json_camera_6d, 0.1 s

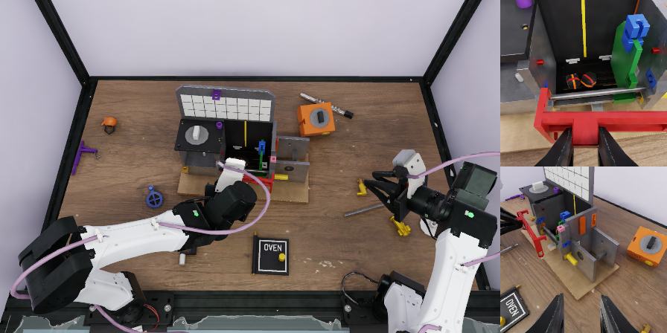R 264 29 814, -66 -37 65, 70 -61 37, 23. L -42 38 939, 15 -46 88, 98 17 -8, 16. Camera 979, 1 -51 -86
{"right": {"position": [0.264, 0.029, 0.814], "rotation": [-0.259, -0.702, -0.663, 0.703, -0.608, 0.369], "gripper": 0.023}, "left": {"position": [-0.042, 0.038, 0.939], "rotation": [0.111, -0.872, -0.476, 0.982, 0.171, -0.084], "gripper": 0.016}}

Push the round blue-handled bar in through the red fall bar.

{"right": {"position": [0.264, 0.029, 0.814], "rotation": [-0.260, -0.702, -0.663, 0.703, -0.608, 0.368], "gripper": 0.022}, "left": {"position": [-0.040, 0.033, 0.935], "rotation": [0.097, -0.868, -0.488, 0.983, 0.159, -0.087], "gripper": 0.000}}
